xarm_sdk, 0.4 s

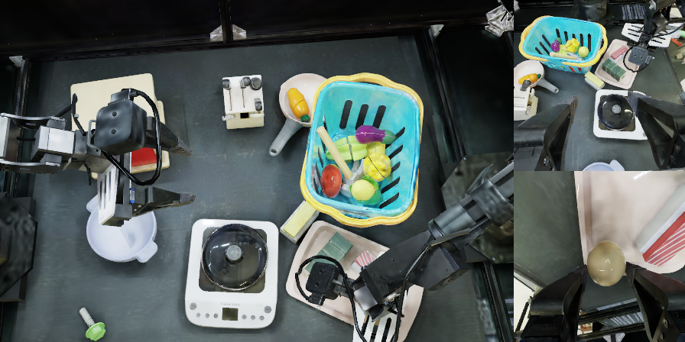R -176 -228 42, -8 -21 -97, 90 -44 2, 42. L -2 63 293, 0 -83 -56, -100 0 0, 58. Camera -264 -16 890, 40 -2 -92, -8 -100 -1
right.set_servo_cartesian([-176.4, -227.8, 41.6, 178.9, 13.0, 63.3])
right.set_gripper_position(596)
left.set_servo_cartesian([-2.0, 63.4, 292.7, -179.6, -56.1, -90.2])
left.set_gripper_position(837)

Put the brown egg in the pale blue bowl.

right.set_servo_cartesian([-153.3, -188.5, 95.1, 181.6, 4.7, 66.2])
right.set_gripper_position(206)
left.set_servo_cartesian([-1.4, 46.2, 291.2, -180.2, -59.6, -89.4])
left.set_gripper_position(850)
